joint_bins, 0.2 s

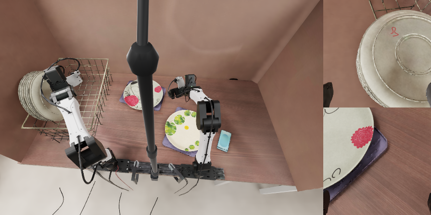R joints 10 119 86 -18 -24 -15, 515 -92 112, 51 49 -70, 58 -80 -15, 96. L joints 34 74 82 -36 -14 84, 296 515 373, 55 70 -45, -29 -35 -89, 94. Camera -180 -30 964, 54 2 -84, 8 -100 2

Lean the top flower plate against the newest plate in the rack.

done
